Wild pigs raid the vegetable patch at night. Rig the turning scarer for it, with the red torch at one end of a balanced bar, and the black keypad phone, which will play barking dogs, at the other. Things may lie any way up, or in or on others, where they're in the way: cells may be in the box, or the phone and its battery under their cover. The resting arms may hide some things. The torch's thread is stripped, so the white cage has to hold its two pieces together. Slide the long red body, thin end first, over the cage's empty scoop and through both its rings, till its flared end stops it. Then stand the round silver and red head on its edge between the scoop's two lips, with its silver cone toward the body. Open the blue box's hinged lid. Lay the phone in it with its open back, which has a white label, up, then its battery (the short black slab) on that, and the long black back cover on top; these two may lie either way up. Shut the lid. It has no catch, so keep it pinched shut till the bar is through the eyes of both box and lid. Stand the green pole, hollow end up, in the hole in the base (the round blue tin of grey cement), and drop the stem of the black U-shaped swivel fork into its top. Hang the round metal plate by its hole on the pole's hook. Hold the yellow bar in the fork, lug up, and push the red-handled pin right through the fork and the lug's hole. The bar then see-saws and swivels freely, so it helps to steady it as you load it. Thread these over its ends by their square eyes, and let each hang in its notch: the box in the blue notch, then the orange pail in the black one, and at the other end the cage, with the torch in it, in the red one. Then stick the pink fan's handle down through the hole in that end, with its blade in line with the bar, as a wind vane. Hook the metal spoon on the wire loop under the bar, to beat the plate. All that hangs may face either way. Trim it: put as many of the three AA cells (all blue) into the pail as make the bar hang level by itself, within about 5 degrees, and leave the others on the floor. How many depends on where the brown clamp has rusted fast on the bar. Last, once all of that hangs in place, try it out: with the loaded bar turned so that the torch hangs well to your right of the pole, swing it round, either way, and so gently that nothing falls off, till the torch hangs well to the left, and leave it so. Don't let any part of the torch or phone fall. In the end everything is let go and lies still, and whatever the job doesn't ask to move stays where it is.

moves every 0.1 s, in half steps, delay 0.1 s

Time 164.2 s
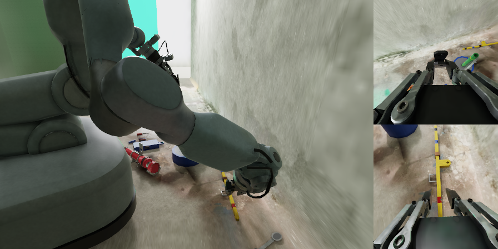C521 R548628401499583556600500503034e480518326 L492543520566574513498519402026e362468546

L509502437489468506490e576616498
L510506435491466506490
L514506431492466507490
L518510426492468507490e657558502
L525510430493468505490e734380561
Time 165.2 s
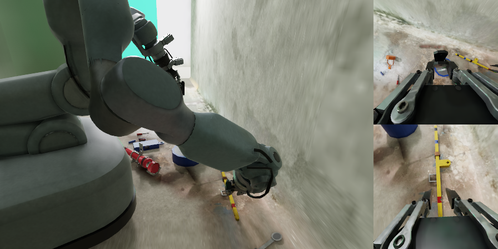C521 R548628401499583556600500503034e480518326 L498548491547583531549505413026e431466549

L520504484498488498490e563460470
L521500488499490496490
L515498497501494496490
L506506499e528468485
L504510499500498500490e530460484
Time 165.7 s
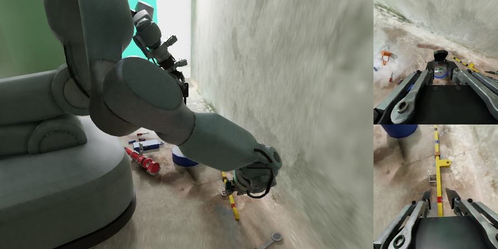C521 R548628401499583556600500503034e480518326 L502549485547582534557501418026e445460543

L510508502500498498490
L507510504500496498490
L506510499e524482483
L507512497500498498490e526476481
L507502504
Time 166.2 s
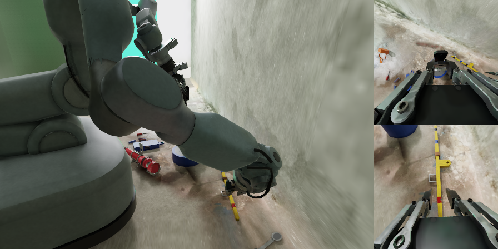C521 R548628401499583556600500503034e480518326 L503553484546582534559499419026e451455539

L503500507
L503498505
L503498505
L503498505
L501498504
L501498504
L501498504
L502498502
hold
hold
L502498502
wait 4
L500506502
L500510502
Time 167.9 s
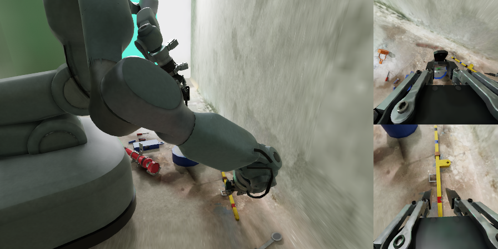C521 R548628401499583556600500503034e480518326 L504553484547581534560500420026e453453538

L500514500
L498514498e512492490
L499514496e515490489
L502510500
L502512500
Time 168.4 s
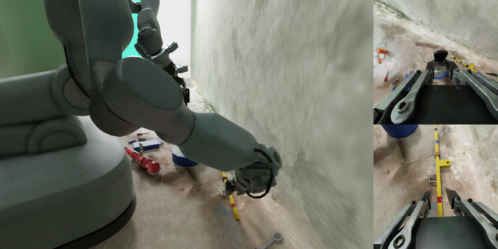C521 R548628401499583556600500503034e480518326 L504556484547581534560500420026e454452537

L500514500
L498516498
L498516498
L500512498
L500512498
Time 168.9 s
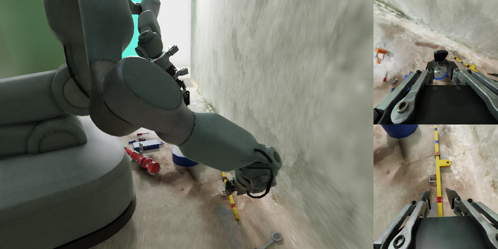C521 R548628401499583556600500503034e480518326 L504559485547581535560500420026e455454536

L500516498
L498514498
L498514498
L499516496
L498516498
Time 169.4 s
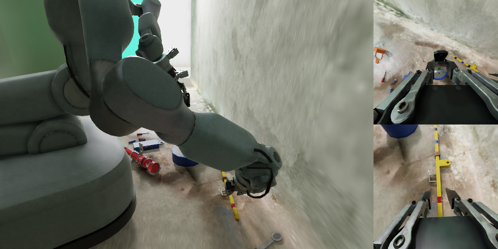C521 R548628401499583556600500503034e480518326 L504561485547581535560500420026e455456536

L498514498
L500516498
L501514496
L500514498
L500516498e493524503
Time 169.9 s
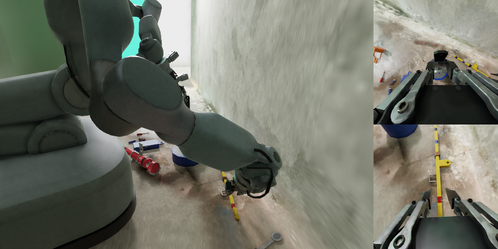C521 R548628401499583556600500503034e480518326 L504565485547581535560500420026e456458535

L498514498e493526505
L496512499
L500510498
L500510498
L498508498
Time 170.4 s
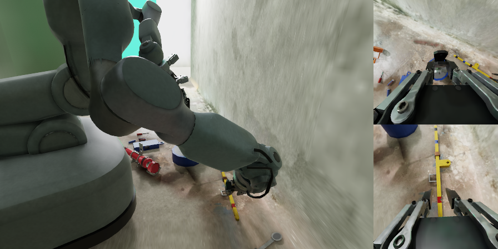C521 R548628401499583556600500503034e480518326 L504567485547581535560500420026e455461536

L498508498
L500508498e493518503
L500506498e493516503
hold
hold
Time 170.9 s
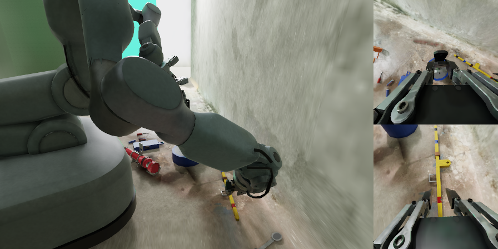C521 R548628401499583556600500503034e480518326 L504569485547581535559500420026e454463536

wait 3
L500500500500500500522
L500500500500500500522
L500500500500500500518
L500500500500500500506
hold
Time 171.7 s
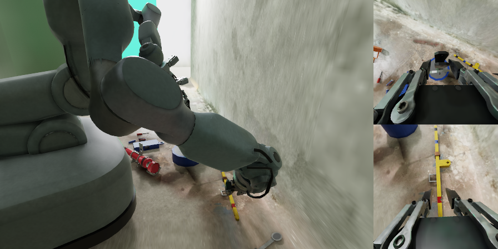C521 R548628401499583556600500503034e480518326 L504569484547581534560500420045e454463536

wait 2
L486476489
L472454480
L462450478498504500490
L454458486498504502490
L452494514497504505492
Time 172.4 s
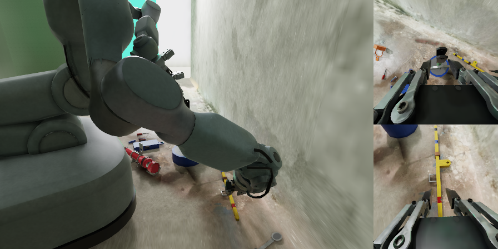C521 R548628401499583556600500503034e480518326 L499562482547581534560500420043e455460536

L454524533496504507500
L451540547496502509500
L468526526497502505500e453512529
L468526528497502505500e449514528
L459534532496502507500
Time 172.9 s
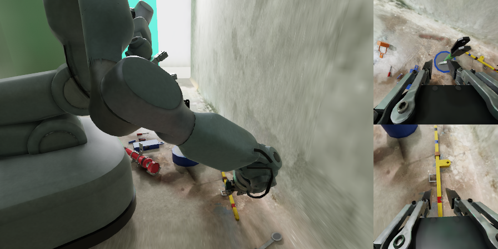C521 R548628401499583556600500503034e480518326 L489566489543584531558500419036e443459544

L450540545496502509500
L466526526497502505500
L469526530497500505500e447506520
L464532533495504505500e432506523
L452542545496502507500
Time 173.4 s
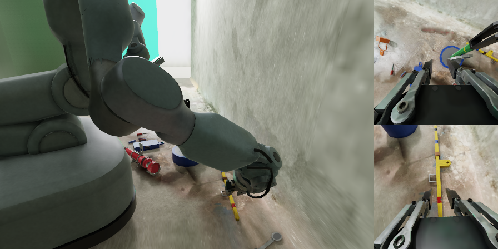C521 R548628401499583556600500503034e480518326 L482573497540587527556500417036e429460551

L468528528499500506500
L469526530499500506500
L464534535494502507500
L452540551496502509500e424498513
L472524535e449502508
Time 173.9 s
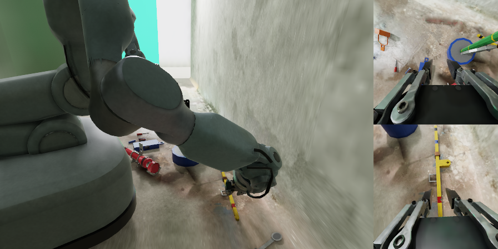C521 R548628401499583556600500503034e480518326 L471582507535591523554501416036e414459555

L469526530497500505500
L464534533495502505500
L454540552498500508500
L473526533
L475524534499500504500e461500500
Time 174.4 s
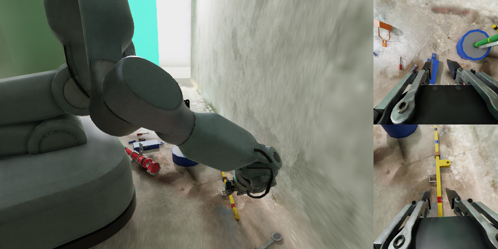C521 R548628401499583556600500503034e480518326 L462590516530593520553501415036e401459556

L466532538495502505500e449500500
L453540549494500507500
L471526533
L473524533499502506500
L468532536496504507500
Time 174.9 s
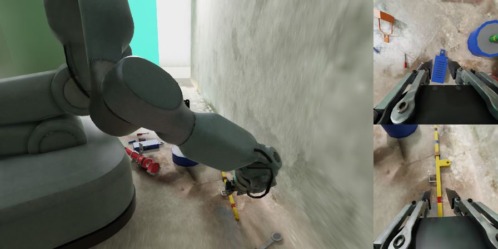C521 R548628401499583556600500503034e480518326 L454597524527595517552501415036e392458556

L456540552498500508500
L472524535e474506497
L471526533497500505500e472506496
L466534536495502505500
L458538553499502506500
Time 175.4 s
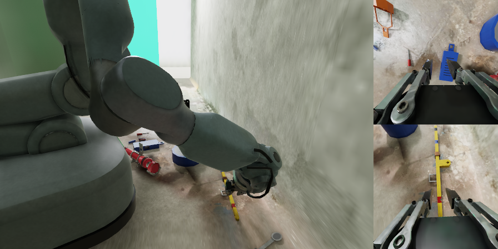C521 R548628401499583556600500503034e480518326 L446605533522597513550500413036e386459555

L467526532499500506500
L467528532497500505500
L462534535494502507500
L451542551498502510500
L468526534
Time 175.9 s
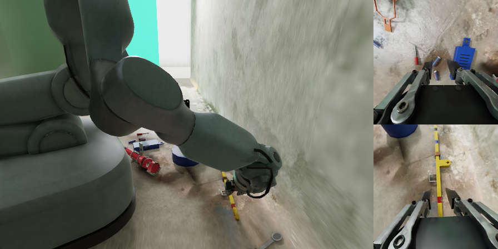C521 R548628401499583556600500503034e480518326 L437613543517598510548500412036e385459555

L469526532497502505500e492512498
L462534535494502507500e492516498
L457538548498500508500
L473526533
L481520525497502504500
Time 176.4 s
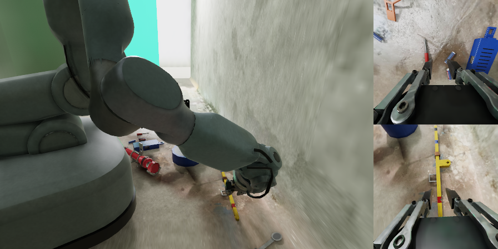C521 R548628401499583556600500503034e480518326 L428621552511599507547501412036e385462554

L479520522
L479520524499502504500
L478518516
L485514511
L485512511498500502500
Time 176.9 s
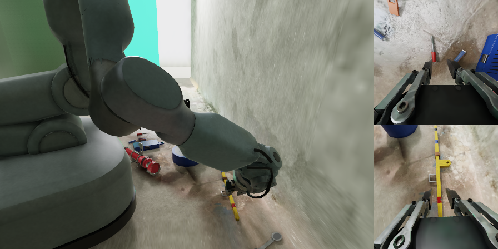C521 R548628401499583556600500503034e480518326 L424625557510599505546500411036e387464554

L490510508497502504500
L490508508
L491508506
L489510506
L493506503
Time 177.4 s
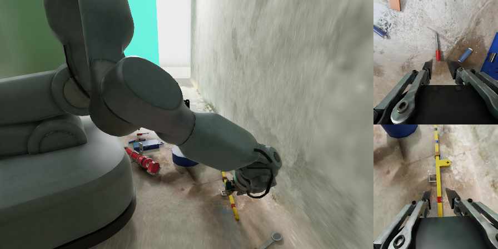C521 R548628401499583556600500503034e480518326 L421627559508600504546500411036e388465555

L498504500
hold
hold
hold
hold
hold
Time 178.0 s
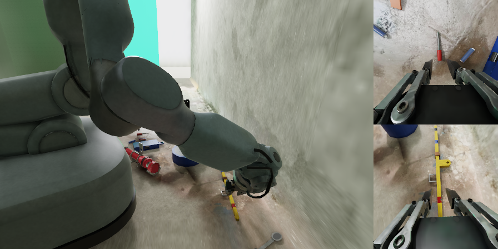C521 R548628401499583556600500503034e480518326 L421628560508600504545500411036e388466554

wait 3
L500508500500498502500
L500516500
L502518500500496500500
L504518503500494500500
L504518501
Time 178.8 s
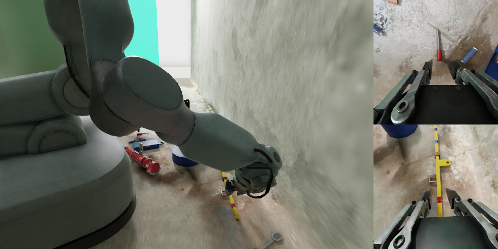C521 R548628401499583556600500503034e480518326 L421631559507600504547500412036e390468554

L506518501500496500500
L504512503
L504510503
L505512503
L506514501
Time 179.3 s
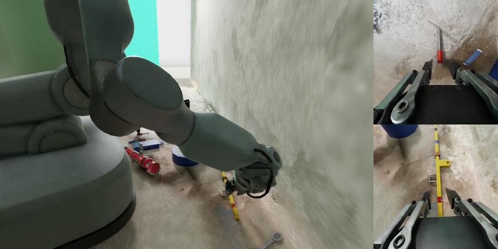C521 R548628401499583556600500503034e480518326 L421635559506600504549500413036e393471554

L504514503
L504514503
L504508503
L504502503500498500464
L504500501500498500464
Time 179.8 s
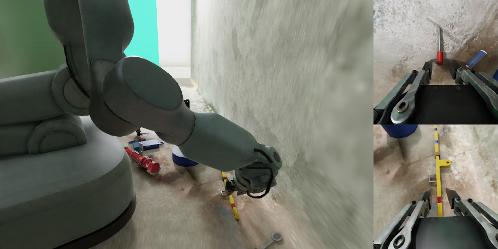C521 R548628401499583556600500503034e480518326 L421638560506600504549500413036e395474554

L504500501500500500476
L504500501500500500487
L504500501500500500487
L504500501500500498487
Le492502498
hold
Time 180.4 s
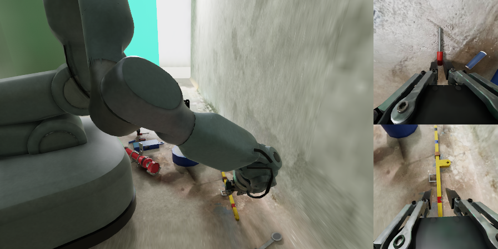C521 R548628401499583556600500503034e480518326 L421638560507600504550500413013e395474554

hold
hold
hold
L502470498500500500507
L505442495
L529422478495498495500
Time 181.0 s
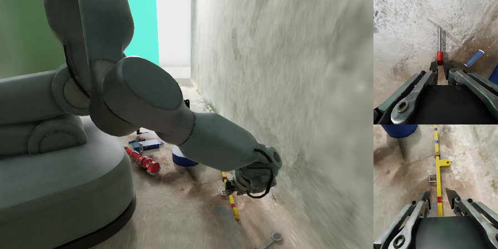C521 R548628401499583556600500503034e480518326 L421636559506600504550500413013e393473554

L549416453490498490500
L562414439486498487500e430458492
L565416434484498487500e431468488
L573416436485496485500
L575416436487496485500
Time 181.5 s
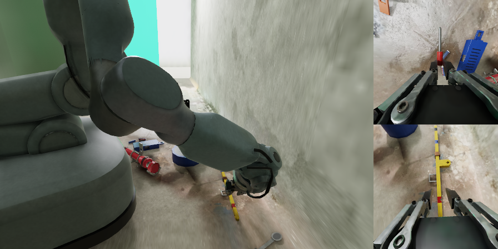C521 R548628401499583556600500503034e480518326 L431615547514599494552488415013e377460553

L571416435487496485500
L571416433487498485500
L569416435486498487500
L569414435486498487500
L570414439487498485500
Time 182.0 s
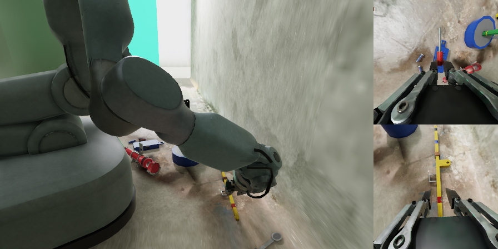C521 R548628401499583556600500503034e480518326 L447595531524595482553472420013e367456550

L568414437487498485500
L566416438487498485500
L564416436487498485500
L564416438486498487500
L564414436486498487500
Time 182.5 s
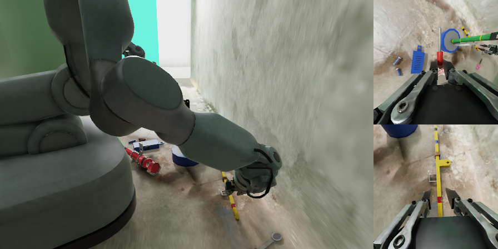C521 R548628401499583556600500503034e480518326 L462575515536589471551456426013e362454548

L564414438489498485500e496506497
L564414436489498485500e500506500
L561416435486498487500
L559418435486498487500
L560416437489498485500
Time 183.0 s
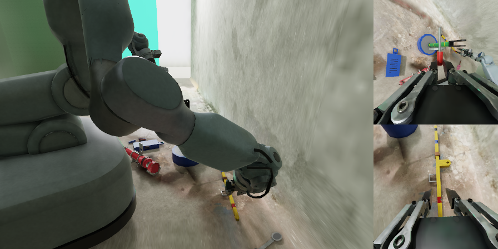C521 R548628401499583556600500503034e480518326 L476556500545581463548443434013e363455548

L561416435489500485500
L561414435486500487500
L560416437486498487500
L538448465494500491500
L511482488
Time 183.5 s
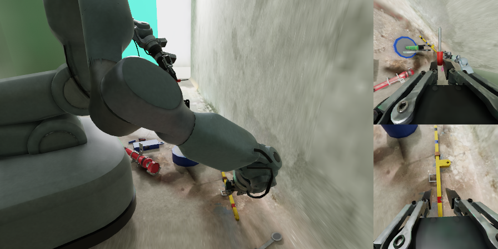C521 R548628401499583556600500503034e480518326 L492535483555570454543429443013e370454551

L502496500
L502496500
L502496500
L502496500
L502496500
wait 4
R500506502
R501514506
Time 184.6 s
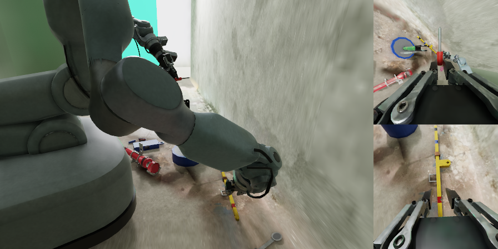C521 R548628401499583556600500503034e480518326 L493534482555569454542429443013e371454551

R500518510
R500518510
R500518510
R500516508
R500514508
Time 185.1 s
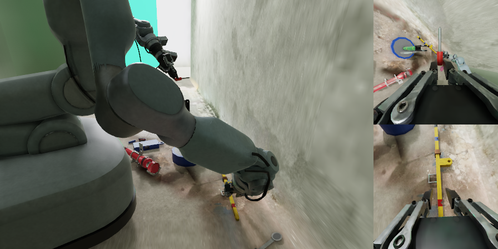C521 R548632404499583556600500503034e481520329 L493534482555569454542429443013e371454551

R501514506500500502500
R501514506
R501514506
R501514506
R501508504500500500466
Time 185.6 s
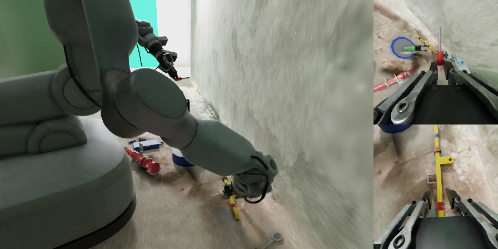C521 R548635405498583556600501502034e482522332 L493534482555569454542429443013e371454551

R502502500500500500466
R500500500500500500477
R500500500500500500489
R502500500500500498489
R502500500500500498489
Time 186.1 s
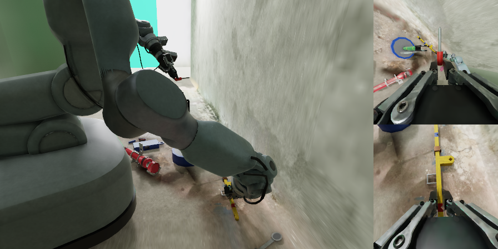C521 R548637406498583556600501502012e482522333 L493534482555569454542429443013e371454551

hold
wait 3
R500472500
R500442502
R503412513501498496490
R505398524504496493490
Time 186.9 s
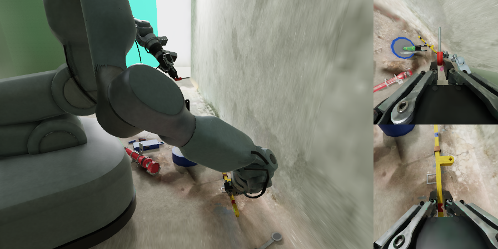C521 R548630405498583556600500502012e481519328 L493534482555569454542429443013e371454551

R503390533506494489490
R503388535506494489490
R500386537504494489490
R502384537505494487490
R502384537507492487490
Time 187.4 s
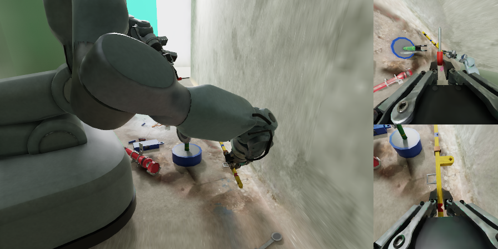C521 R549603412503581558599492506012e478511318 L493534482555569454542429443013e371454551

R503386535507492487490
R501388535505494487490
R498388538505494487490
R494388548508490481490
R491392553509488477490
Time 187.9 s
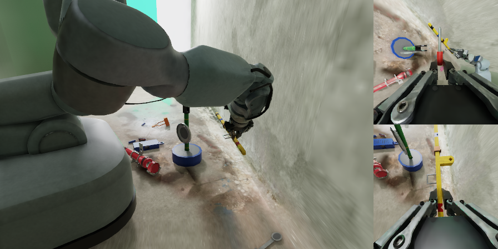C521 R549575420509578562597479511012e478503311 L493534482555569454542429443013e371454551

R483406562510488473490
R480414567510486469490
R471434570513484468490e497494495
R469448569513484468490e496498497
R458470565510482469490
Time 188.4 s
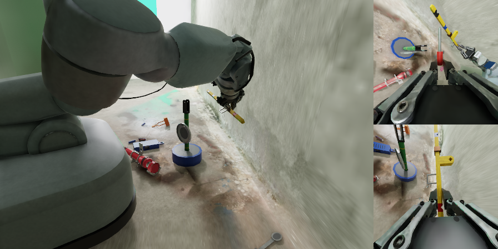C521 R547555434521569570588455518012e477501309 L493534482555569454542429443013e371454551

R457476567512482470490
R454490562512484470490
R453500560510486469490
R445508558510484471490
R443506556512484472490
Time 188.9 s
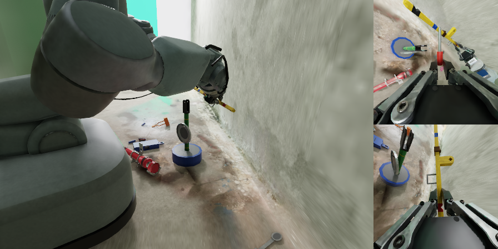C521 R537550451530553580564427524012e473505311 L493534482555569454542429443013e371454551

R443504549512484472490
R442504543510486473490
R460502526505492485490
R463498519504492489490
R466490517507492485490
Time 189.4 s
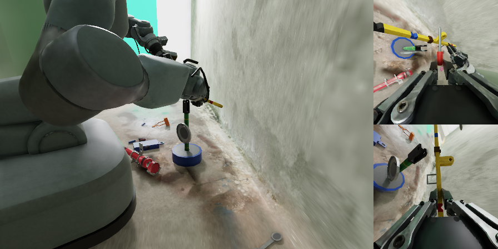C521 R525551461531540586545414524012e469509313 L493534482555569454542429443013e371454551

R461494518506492489490
R470496514504494491490
R477494512504496493490
R484496509
R489502506500498498490
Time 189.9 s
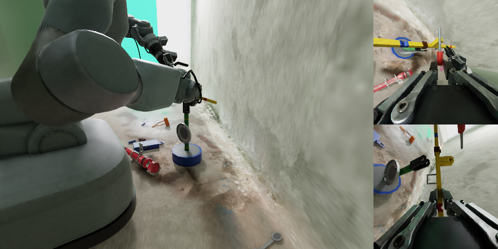C521 R518549465530533590533408522012e467509313 L493534482555569454542429443013e371454551

R491508504501498496490
R491512506503498496490
R491514504
R493514505500500498490
R495508503
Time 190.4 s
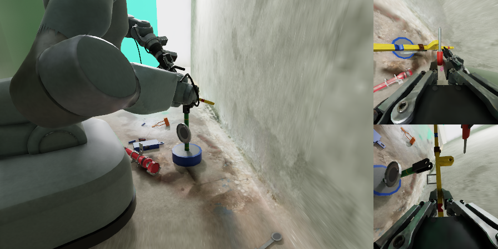C521 R516550466529531591531407522012e466510314 L493534482555569454542429443013e371454551

R498504502
hold
hold
R502506500
R502510500498498502490
R500512500
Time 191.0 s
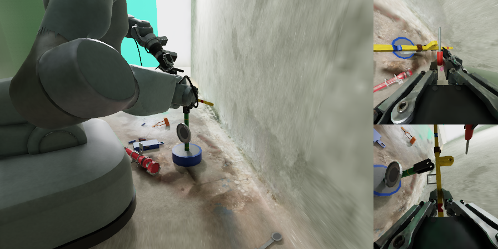C521 R515552467529531591530407522012e466511314 L493534482555569454542429443014e371454551

R502508500
R502510500
R502510502
R500504502
hold
